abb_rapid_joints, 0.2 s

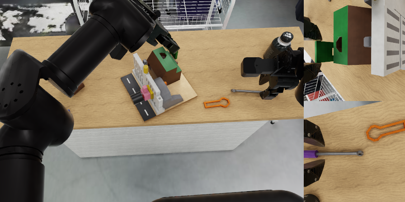R joints -87 -63 99 -114 -8 60 57, 501 -335 162, 25 -8 -97, 96 -12 25, 29. L joints -83 9 -76 -51 -136 -50 41, 653 -46 224, 26 -56 -79, 91 42 0, 41. Camera 136 55 827, 45 -2 -89, -5 -100 0
T_ROB_R: MoveAbsJ [-86.7,-62.6,99.2,-114.3,-7.9,59.7,57.4], vmax, fine, tool0;
T_ROB_R: g_MoveTo 29.3;
T_ROB_L: MoveAbsJ [-82.8,9.1,-76.1,-51.0,-135.6,-50.3,41.2], vmax, fine, tool0;
T_ROB_L: g_MoveTo 41.2;

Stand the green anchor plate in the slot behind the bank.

T_ROB_R: MoveAbsJ [-86.6,-62.8,99.1,-114.3,-7.9,59.8,57.3], vmax, fine, tool0;
T_ROB_R: g_MoveTo 28.0;
T_ROB_L: MoveAbsJ [-82.8,9.5,-76.3,-51.7,-135.5,-50.2,41.5], vmax, fine, tool0;
T_ROB_L: g_MoveTo 0.0;
